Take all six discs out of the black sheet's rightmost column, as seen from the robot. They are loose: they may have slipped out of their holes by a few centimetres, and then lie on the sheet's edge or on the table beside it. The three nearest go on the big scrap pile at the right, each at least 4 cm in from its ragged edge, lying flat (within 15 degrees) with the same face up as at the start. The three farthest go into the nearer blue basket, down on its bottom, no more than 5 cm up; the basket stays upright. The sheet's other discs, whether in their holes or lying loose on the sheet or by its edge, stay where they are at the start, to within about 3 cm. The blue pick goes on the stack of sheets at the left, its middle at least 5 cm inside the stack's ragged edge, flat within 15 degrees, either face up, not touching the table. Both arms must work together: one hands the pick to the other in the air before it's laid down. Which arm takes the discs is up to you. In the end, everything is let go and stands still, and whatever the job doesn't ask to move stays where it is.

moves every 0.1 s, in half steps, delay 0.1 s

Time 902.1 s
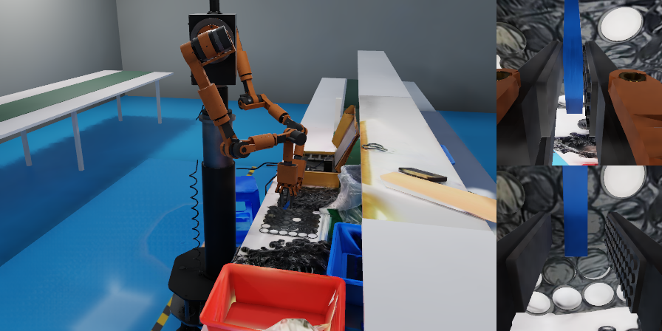C520 R543705691500600500592501461034e484621641 L547706703481587454592500462012e514607794 E500552

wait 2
R494484488
R490468478
R482454456
R472446434
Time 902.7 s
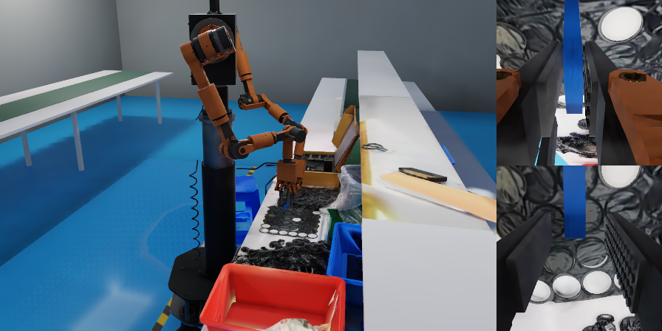C520 R541699686500600500592500461034e481622636 L547706703481587454592500462012e514607794 E500552

R468444424
R468444424
R482470456
R496494488
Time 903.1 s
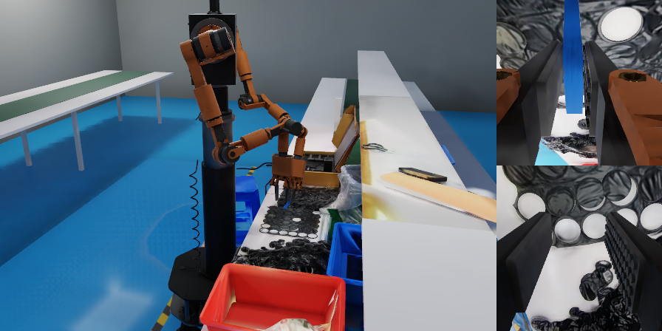C520 R535689671500600499592500460034e477622627 L547706703481587454592500462012e514607794 E500552

hold
hold
L512504516e502500506
L542516558504500498500e512496518
L572526604506498498500e524492530
